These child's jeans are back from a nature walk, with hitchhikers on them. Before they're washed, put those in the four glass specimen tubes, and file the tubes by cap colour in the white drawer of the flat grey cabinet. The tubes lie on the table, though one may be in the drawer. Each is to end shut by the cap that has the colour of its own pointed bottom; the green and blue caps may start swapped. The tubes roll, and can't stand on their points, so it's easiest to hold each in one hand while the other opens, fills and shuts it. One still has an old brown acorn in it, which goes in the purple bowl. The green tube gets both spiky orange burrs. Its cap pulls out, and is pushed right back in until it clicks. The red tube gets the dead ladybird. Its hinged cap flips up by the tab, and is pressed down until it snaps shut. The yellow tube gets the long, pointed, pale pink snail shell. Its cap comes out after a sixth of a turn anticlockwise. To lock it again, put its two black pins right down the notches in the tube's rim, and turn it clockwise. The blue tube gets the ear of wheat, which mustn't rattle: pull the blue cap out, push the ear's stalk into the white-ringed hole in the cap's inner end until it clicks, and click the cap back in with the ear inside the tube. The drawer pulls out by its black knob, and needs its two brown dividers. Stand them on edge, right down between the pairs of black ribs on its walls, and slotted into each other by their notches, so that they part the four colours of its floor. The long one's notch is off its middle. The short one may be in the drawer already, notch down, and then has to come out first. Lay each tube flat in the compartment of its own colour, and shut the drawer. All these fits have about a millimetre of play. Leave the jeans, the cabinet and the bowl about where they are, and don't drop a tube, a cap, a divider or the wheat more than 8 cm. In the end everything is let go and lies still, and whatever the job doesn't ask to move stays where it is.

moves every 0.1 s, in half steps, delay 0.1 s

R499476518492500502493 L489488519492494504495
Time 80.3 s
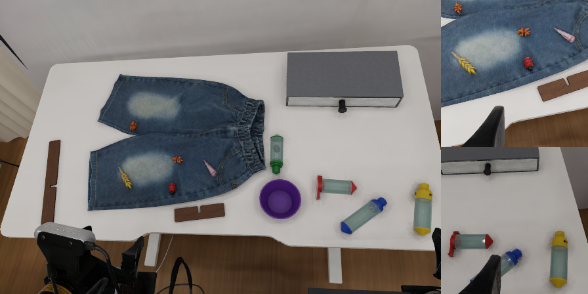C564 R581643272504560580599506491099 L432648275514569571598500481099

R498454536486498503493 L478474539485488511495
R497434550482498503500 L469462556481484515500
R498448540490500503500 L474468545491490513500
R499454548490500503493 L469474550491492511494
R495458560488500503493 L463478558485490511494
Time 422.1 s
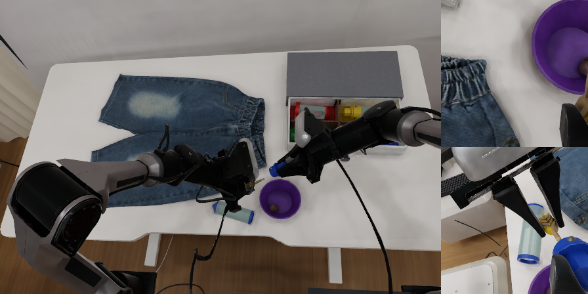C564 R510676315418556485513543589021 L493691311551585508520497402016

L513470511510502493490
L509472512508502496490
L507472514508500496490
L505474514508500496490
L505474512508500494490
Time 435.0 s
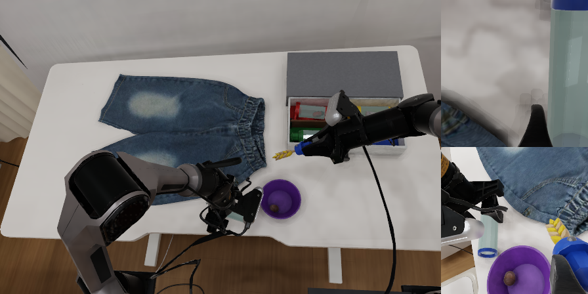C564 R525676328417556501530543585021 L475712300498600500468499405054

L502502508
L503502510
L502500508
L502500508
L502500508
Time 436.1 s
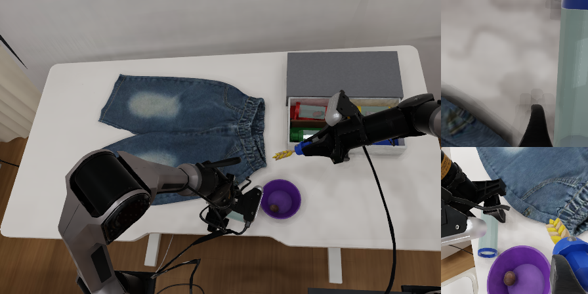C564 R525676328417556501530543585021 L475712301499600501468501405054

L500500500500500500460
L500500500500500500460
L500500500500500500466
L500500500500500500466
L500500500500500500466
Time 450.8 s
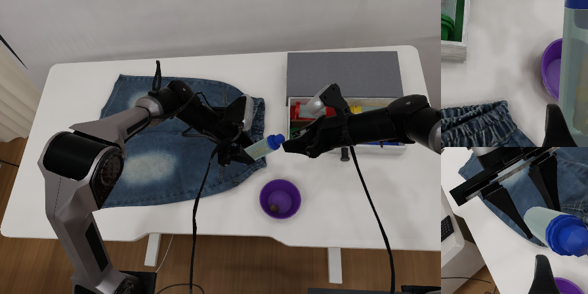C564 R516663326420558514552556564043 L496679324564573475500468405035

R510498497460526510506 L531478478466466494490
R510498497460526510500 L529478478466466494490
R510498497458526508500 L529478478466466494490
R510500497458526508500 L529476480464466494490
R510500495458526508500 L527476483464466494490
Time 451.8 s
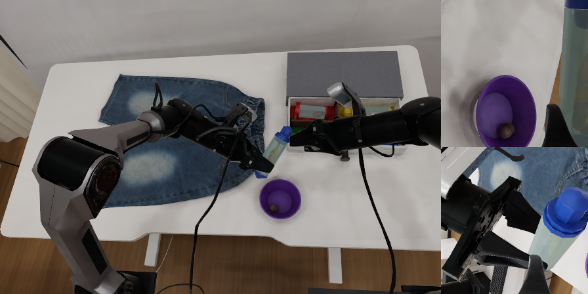C564 R521663324418556512557582505053 L504675317577558475535428440035

R484512501470518508500 L519480489470474496490
R478518503476514505500 L516482491476480495490
R482518503484510503500 L516482491472478495490
R488514505492506500500 L516480491470476496490
R494512504 L514482493478482495490
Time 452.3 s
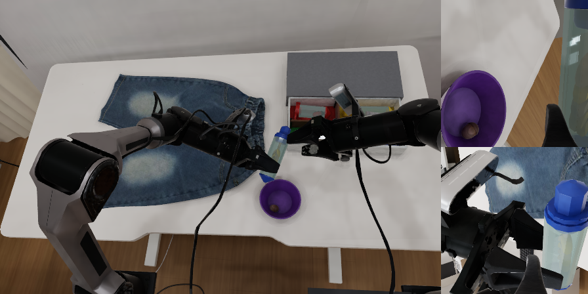C564 R519663324417555511553584488053 L507673315582552478543417465035

R496510504 L514482493476480495490
R496510504 L516482493472478495490
R496510506 L516480491466472496490
R496510504 L516480491462472496490
R498506502 L512482493474480495490
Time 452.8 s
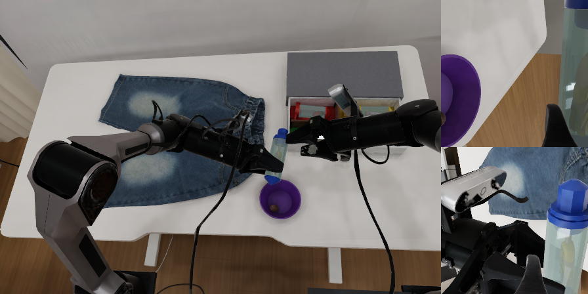C564 R519665324417555512554583487053 L509671313586548481547412492035

L508486498488490495490
L506488500
L504490500
L504490500
L504490500
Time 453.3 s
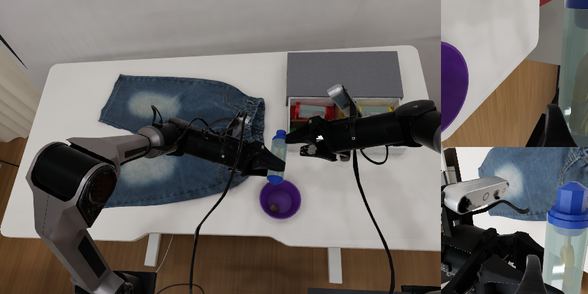C564 R518665324417555512554583487053 L509671313587546482546412497035

L504490498
L504492498
L502496496
hold
hold
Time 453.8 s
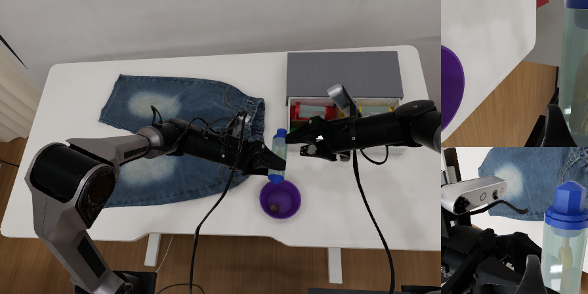C564 R518665324417555512554583487053 L510670313587546483546411496035

hold
hold
R486510503
R474516505
R470520506
R472516507
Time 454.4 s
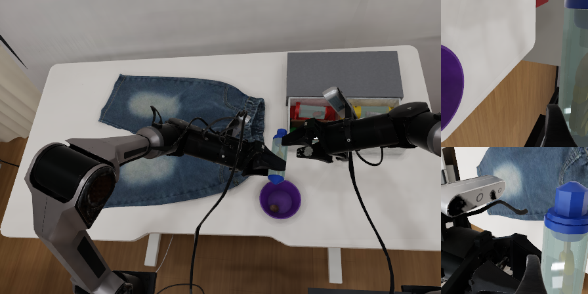C564 R515667324417555511554583486053 L510670313587545482545411496035

R478510509
R481506511
R483504511
R485504511
R485504511
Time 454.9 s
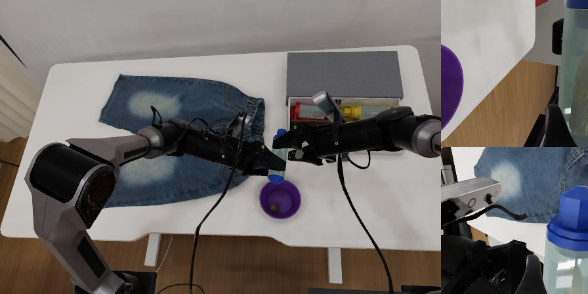C564 R511671324418556511554583486053 L510670313587545482545411496035

R487502511
R490498509
R494496508
R496494508
R498494506
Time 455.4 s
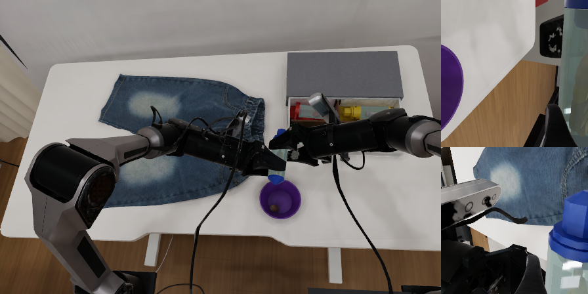C564 R510671325418556511554583486053 L510670313587545482545411496035

R498494506
R498494506
R498494506
R498496504
hold
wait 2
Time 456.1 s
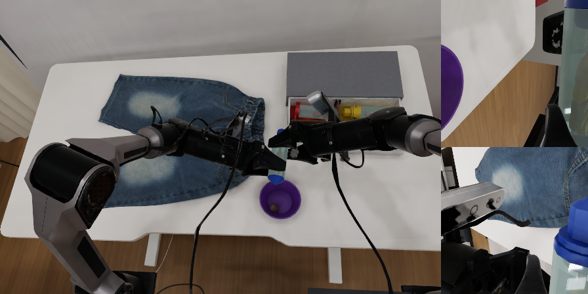C564 R510671325418555512554583487053 L510670313587545482545411496035

R500500500500500500460
R500500500500500500460
R500500500500500500461
R502500500500500500467
R500500500500500500467
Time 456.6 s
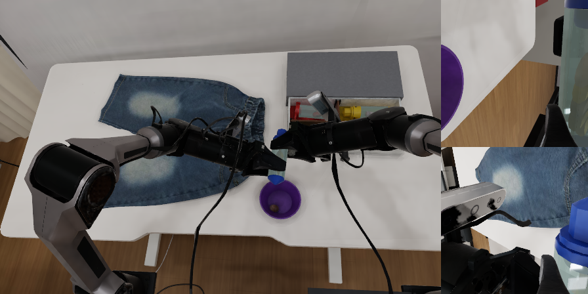C564 R510671325417555512554583487035 L510670313587545482545411496035

R502500500498500500467
hold
hold
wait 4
L500500500500500500520
L500500500500500502520
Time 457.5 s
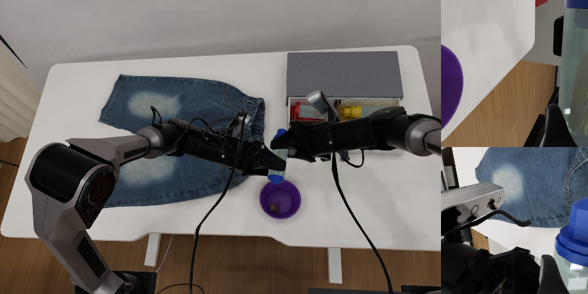C564 R510671325418556511554583486035 L510669313588545482545411496044

L500500500500500502516
hold
L500506502
L500504502
L498504502
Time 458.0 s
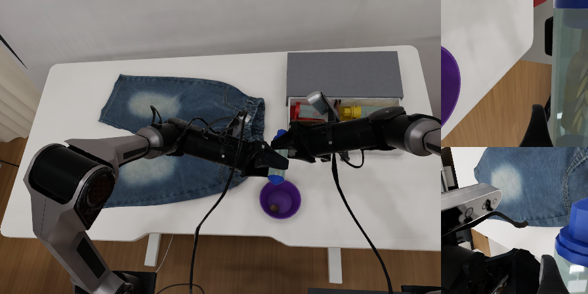C564 R510671325418556511554583486035 L510669313588545482545411496053

L484498505
L472492507
L466486510
L466484508
L472488503
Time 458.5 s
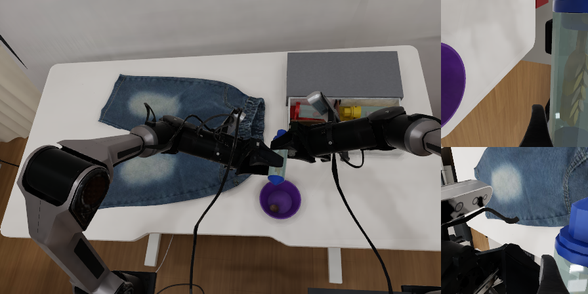C564 R510671325418556511554583486035 L506667315587546483546411496053

L476490501
L478490499
L478490499
L480492499
L482494499
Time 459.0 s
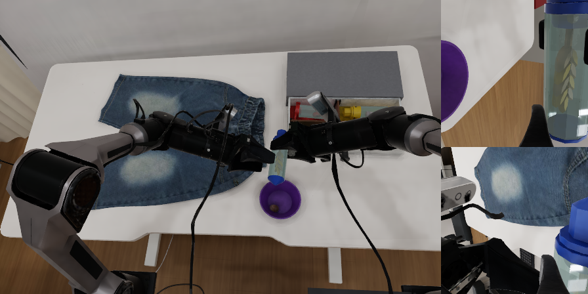C564 R510671325418556511554583486035 L502665315587546483546411495053

L486496497
L490498497
L494500496
L496500496
L496500496
L494502496
L496502496
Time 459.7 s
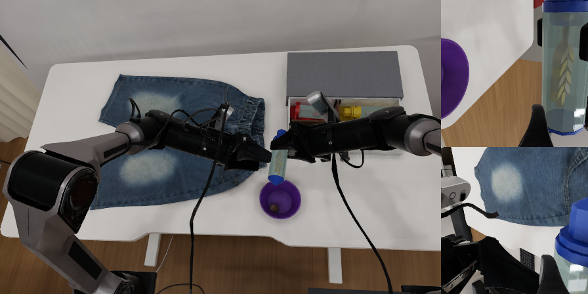C564 R510671325418556511554583486035 L501665315587546483546411496053

hold
hold
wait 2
R510512503486506495490
R524522505471510487490
R537530510459516482490
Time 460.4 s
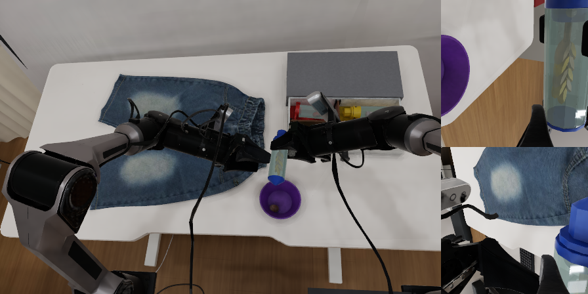C564 R511672325420559509556580479035 L501665315587545482546411496053

R545538512455518478490
R551542511455522476490
R553544511457524476490
R557542515459526474490
R559542517461528474490
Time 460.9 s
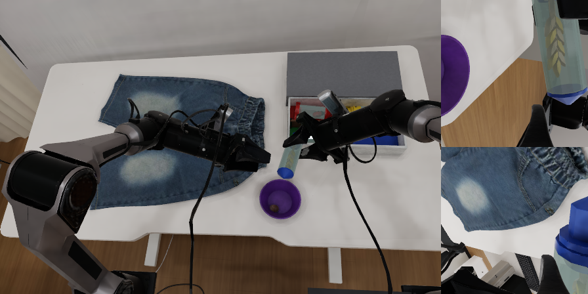C564 R521678328430572501562561450035 L501665315587545482546411496053

R563540519462530472490
R565540519464532472490
R569538520468534470490
R571538522470534470490
R573536524472536469490
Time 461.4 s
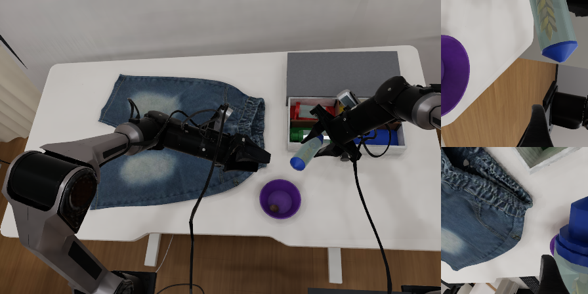C564 R533684331445584497558536427035 L501665315587545482546411496053

R575534524474538469490
R577532526476540467490
R577530526478542467490
R580528528482542469490
R582528528484542469490
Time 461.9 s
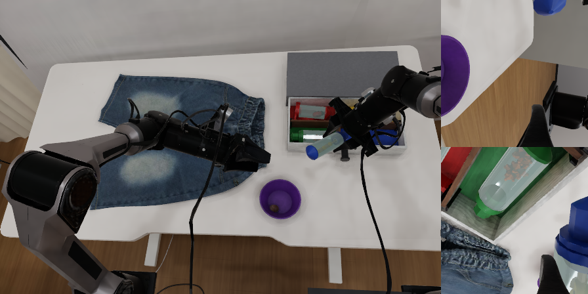C564 R546688335461592496544515412035 L501665315587545482546411496053

R584524530486544469490
R584522530488544469490
R586518530490546468490
R586516530492546468490
R584514528496544470490
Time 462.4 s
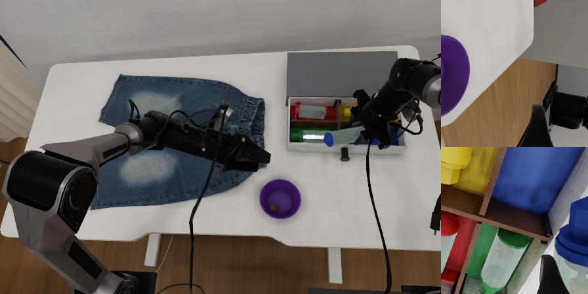C564 R561691341480598498519501402035 L501665315587545482546411496053

R577512526499540472490
R563510523499532478490
R547518520501524484490
R535526514501518488490
R529530511501514490490
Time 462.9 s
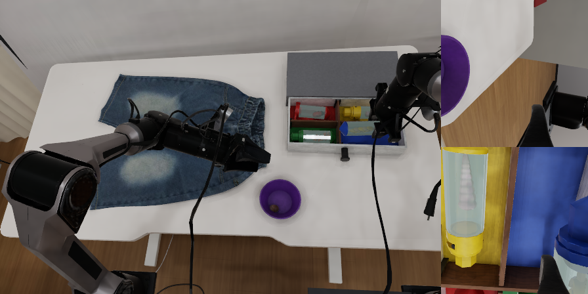C564 R571693344493600498500498400035 L501665315587545482546411496053

R525528513502512492490
R523526515504510492490
R521524515504508494490
R521522517506508494490
R521520517506508494490
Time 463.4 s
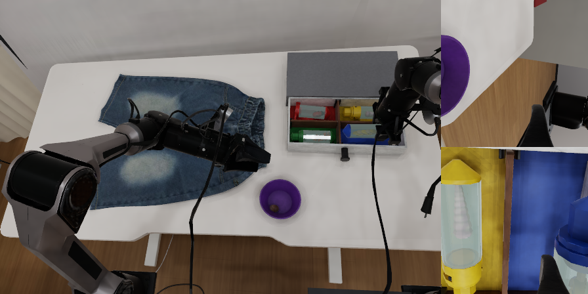C564 R574697344496600497495497400035 L501665315587545482546411496053

R519516515506508494490
R515512513504506496490
R511510511504504496490
R511508511504504498490
R509508512506502498490
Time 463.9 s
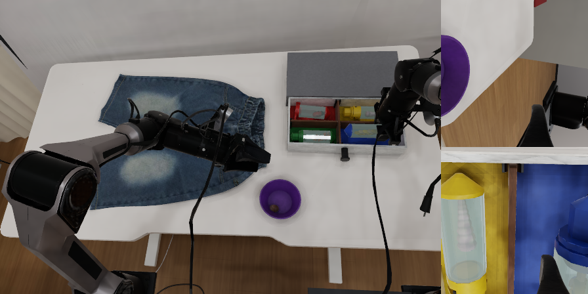C564 R575698345498600498492498400035 L501665315587545482546411496053

R509508512506502498490
R509506510
R506506504
R502504500
hold
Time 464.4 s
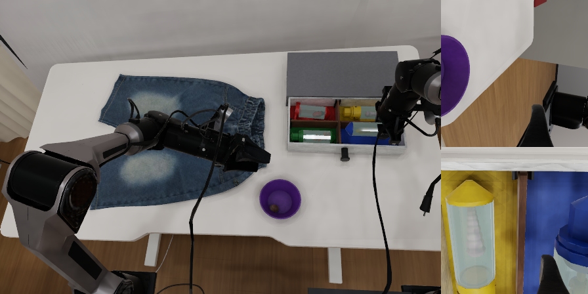C564 R576699346499600500491500400035 L501665315587545482546411496053

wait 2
R500506498
R502514500
R502518500
R502522498
R502524498
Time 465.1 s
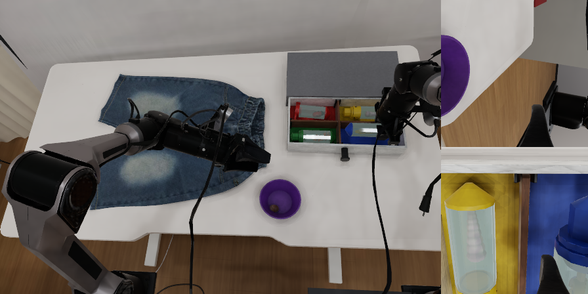C564 R576701346499600500491500400035 L501665315587545482546411496053

R502526500
R500526500
R500522500
R500518498
R500518498
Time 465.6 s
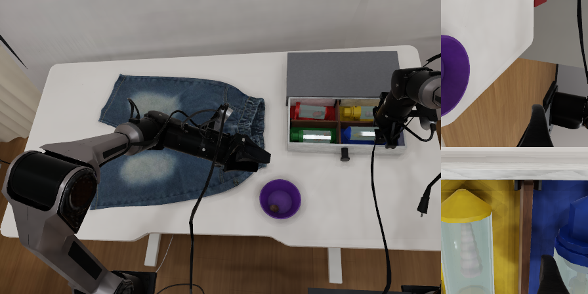C564 R576706346499600500491500400035 L501665315587545482546411496053

R500518498
R500518500
R500512498
R500506498
hold
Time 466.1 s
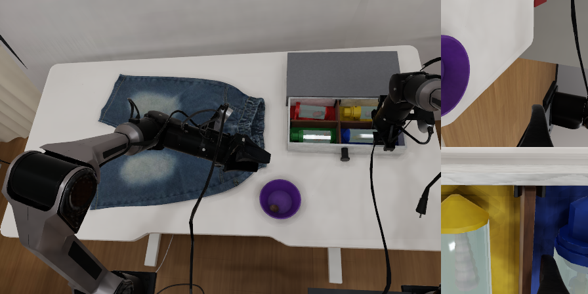C564 R576709346499600500491500400035 L501665315587545482546411496053

hold
hold
R500502500498498498514
R500500500498498498506
hold
hold
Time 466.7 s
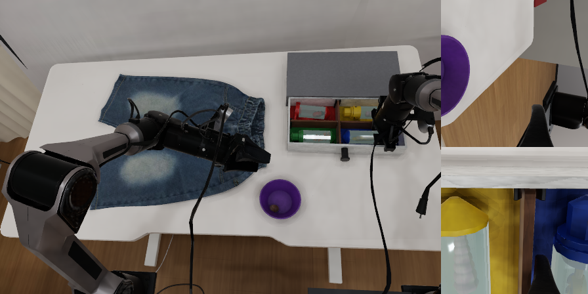C564 R577709346499600500492500400041 L501665315587545482546411496053

hold
hold
hold
hold
hold
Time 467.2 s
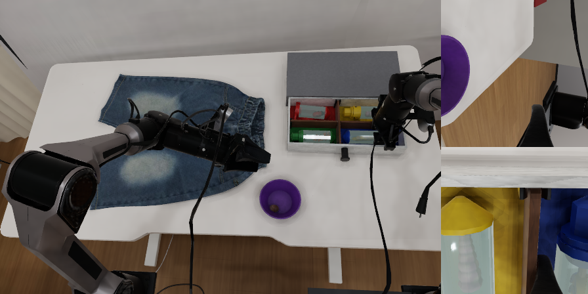C564 R577709347499600500491500400041 L501665315587545482546411496053

R500478498
R500454498
R500424498
R500398502
R500422502
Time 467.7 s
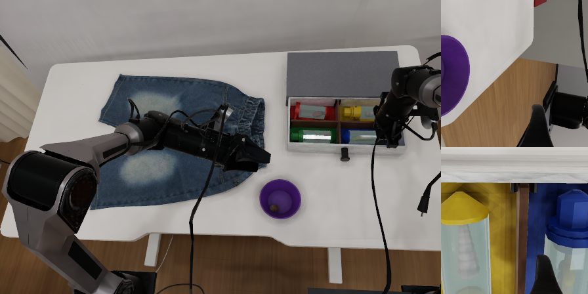C564 R577700346500600499491499400041 L501665315587545482546411496053

R500454502
R500482500
R500490500
R500490502
R498490502
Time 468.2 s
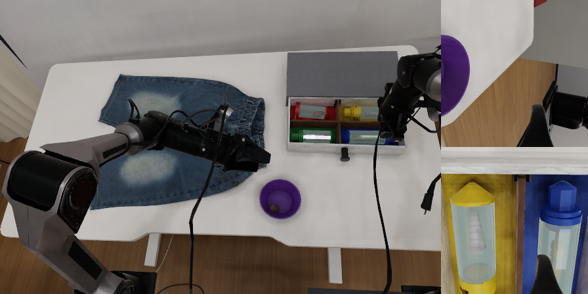C564 R577695346500600499491499400041 L501665315587545482546411496053

R498492502
R500494502
hold
hold
hold
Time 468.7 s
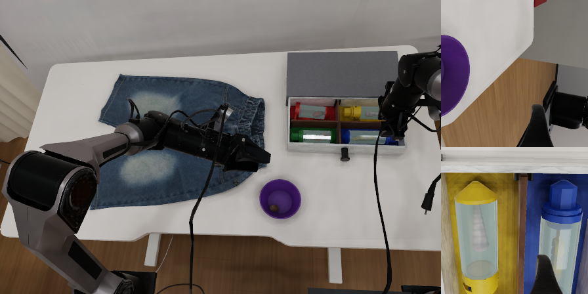C564 R577694346500600500491500400040 L501665315587545482546411496053

hold
R490502495502484498500
R482502491504468498500
R475504489506456496500
R474506491508450494500
R474506491508448494500
R475506489508448494500
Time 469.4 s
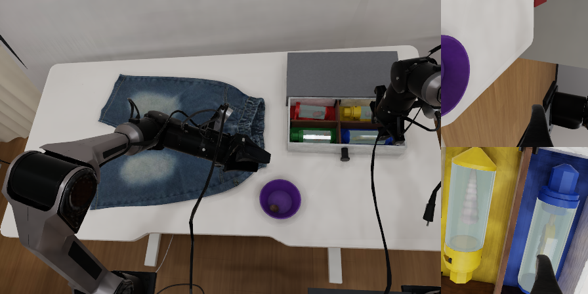C564 R572694343502600502521502402040 L501665315587545482546411496053

R475506489508448494500
R475506489508448494500
R475506489508448494500
R475506489508448494500
R475506489508448494500
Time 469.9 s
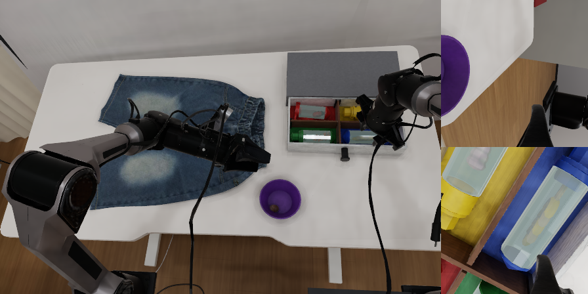C564 R567695341503600506550504414040 L501665315587545482546411496053

R475506489508448494500
R475504489508448494500
R475504487508448494500
R475504487508446494500
R475506485508446494500
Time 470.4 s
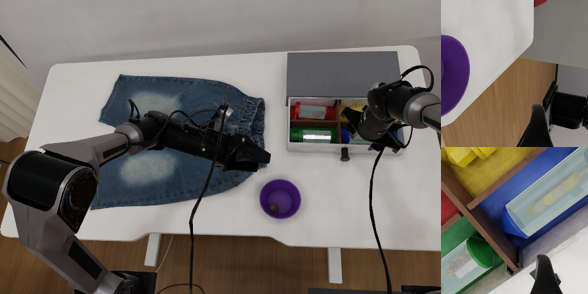C564 R562695337504599511579504439040 L501665315587545482546411496053

R475506485508448492500
R473504485508448492500
R475504487508450494500
R479504489506456496500
R484504491506462496500
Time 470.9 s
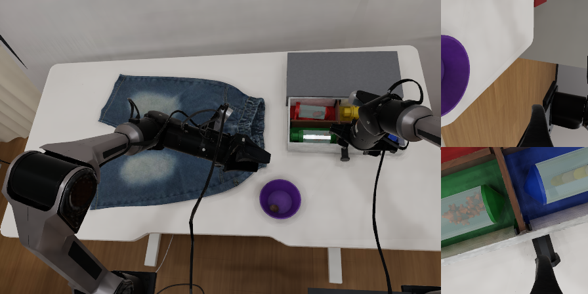C564 R558695334503599515594502466040 L501665315587545482546411496053

R484502491506468496500
R484502491506470496500
R486502493506470496500
R488504495506472498500
R492504496504482500500
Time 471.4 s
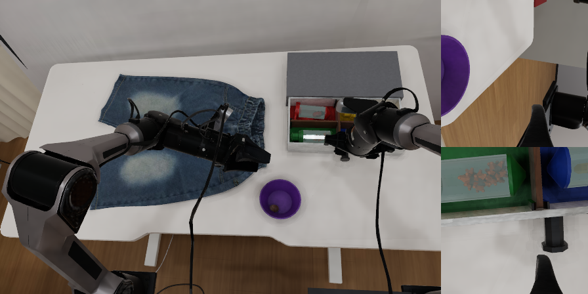C564 R555695331503598517599500486040 L501665315587545482546411496053

R494502500504490500500
R496502502504494500500
R496502502
R496502502
R496502502
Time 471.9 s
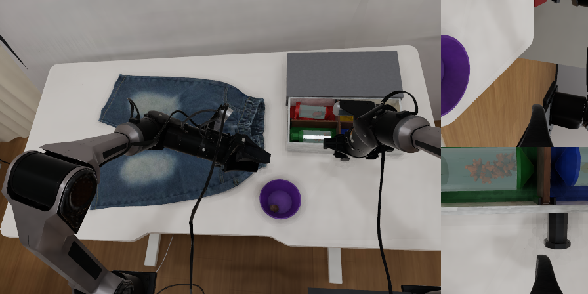C564 R554696331502598518599500489040 L501665315587545482546411496053

hold
hold
hold
hold
R500522504
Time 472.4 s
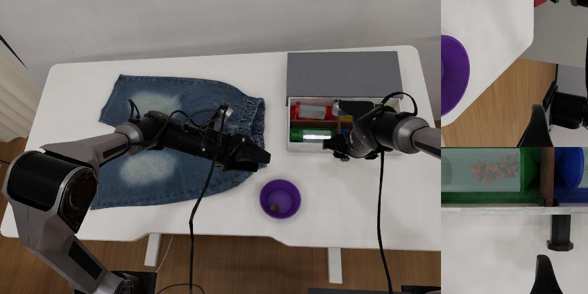C564 R554696331502598519600500490040 L501665315587545482546411496053

R502540508
R503550510
R504548506
R504540504
R504534504
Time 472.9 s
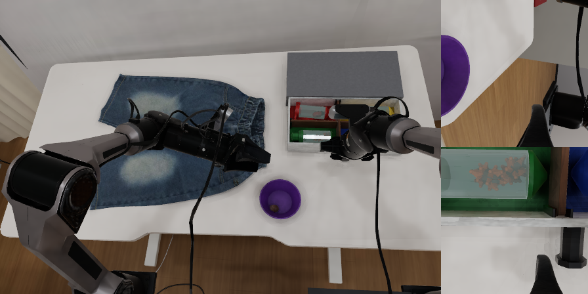C564 R553702333501598520600500492040 L501665315587545482546411496053

R506530504
R506528504
R506526504
R506526506
R506526506
